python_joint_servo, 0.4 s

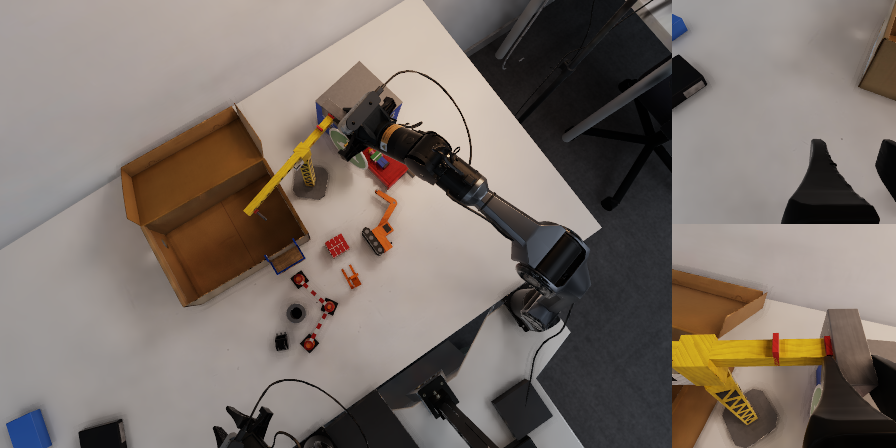R joints 16 107 -103 2 32 -1, 547 -140 276, 79 21 -58, 27 -96 3, 22. L joints 18 29 -27 3 39 -4, 189 373 208, 72 32 -62, 40 -92 -2, 35. Camera 270 65 1088, 13 -9 -99, -56 -83 0
right.servo_j([0.287, 1.873, -1.789, 0.032, 0.561, -0.024])
right.gripper.move(0.022)
left.servo_j([0.309, 0.512, -0.480, 0.059, 0.680, -0.070])
left.gripper.move(0.035)

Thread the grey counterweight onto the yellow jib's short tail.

right.servo_j([0.297, 1.865, -1.788, 0.031, 0.558, -0.019])
right.gripper.move(0.000)
left.gripper.move(0.036)
